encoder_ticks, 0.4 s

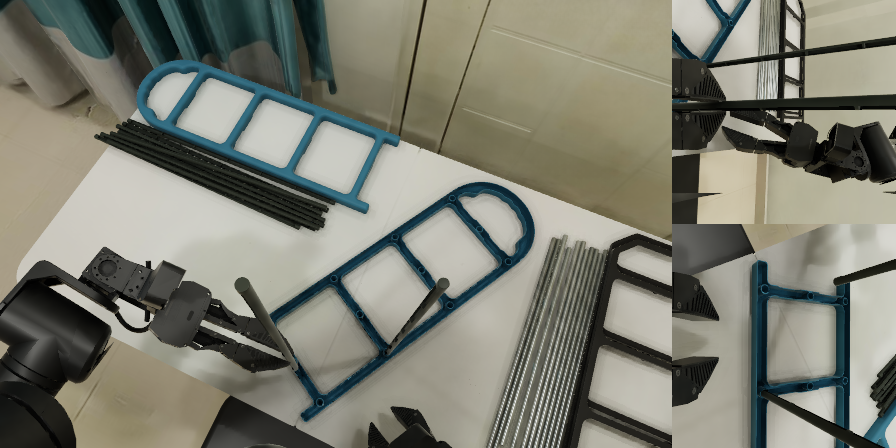R joints -34 -62 95 -140 -55 33 -33, 186 -45 69, 29 50 -81, 86 -50 0, 35. L joints 39 27 18 -130 8 4 -82, 200 135 207, 8 -91 -41, -100 -9 0, 9. Camera 150 28 888, 35 16 -92, 42 -91 0
1657,1338,3125,451,1426,2428,1675,35,2491,2350,2256,568,2138,2092,1119,9

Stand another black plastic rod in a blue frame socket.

1657,1338,3125,451,1426,2428,1675,35,2531,2323,2196,518,2079,2097,1165,0
